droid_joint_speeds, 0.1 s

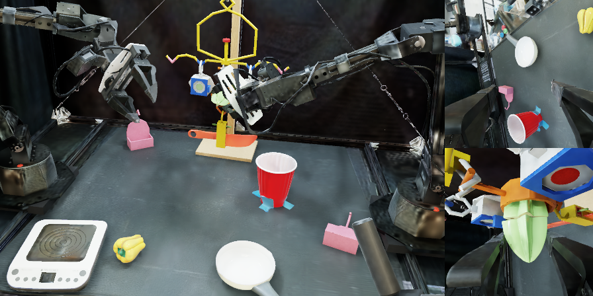R joints -6 9 19 -85 47 171, 196 19 218, 78 50 -38, -2 -57 -82, 42. L joints 25 -26 36 122 -71 -20, -39 148 277, -62 -55 -56, 17 60 -78, 62. Camera -808 -98 618, 88 9 -47, 12 -99 4

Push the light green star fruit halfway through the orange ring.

[-0.07, 0.03, 0.00, -0.11, -0.02, 0.00, 0.39, 0.00, 0.00, 0.00, 0.00, 0.00, 0.00, 0.00]
